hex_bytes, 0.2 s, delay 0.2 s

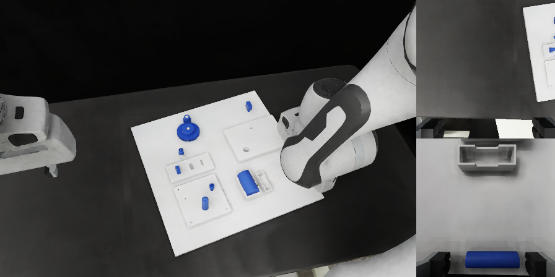R 233 768 465, 0 100 0, -39 0 92, 70. L -297 498 281, 2 100 -1, 97 -2 23, 78. Camera 796, 0 81 58, 100 0 0

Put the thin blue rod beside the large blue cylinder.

8017FB7FE80080080018E800800800800800800000
